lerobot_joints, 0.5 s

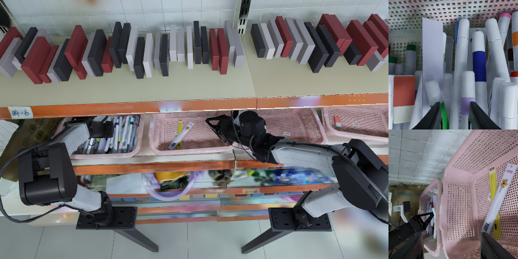R joints 44 84 40 24 -6 73, 302 -34 168, 59 73 -34, -1 -41 -91, 46. L joints 10 82 45 -20 2 9, 340 405 69, 53 6 -85, 2 -100 -5, 23. Camera -178 20 867, 55 1 -84, 1 -100 -1
{"right_j1.pos": 44.0, "right_j2.pos": 84.0, "right_j3.pos": 40.1, "right_j4.pos": 23.9, "right_j5.pos": -6.4, "right_j6.pos": 73.0, "right_grip.pos": 46, "left_j1.pos": 10.0, "left_j2.pos": 82.5, "left_j3.pos": 44.7, "left_j4.pos": -20.2, "left_j5.pos": 2.0, "left_j6.pos": 9.0, "left_grip.pos": 24}

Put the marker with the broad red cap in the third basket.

{"right_j1.pos": 44.0, "right_j2.pos": 84.0, "right_j3.pos": 40.1, "right_j4.pos": 23.9, "right_j5.pos": -6.4, "right_j6.pos": 73.0, "right_grip.pos": 47, "left_j1.pos": 14.6, "left_j2.pos": 73.8, "left_j3.pos": 48.1, "left_j4.pos": -34.4, "left_j5.pos": -7.1, "left_j6.pos": 19.0, "left_grip.pos": 16}
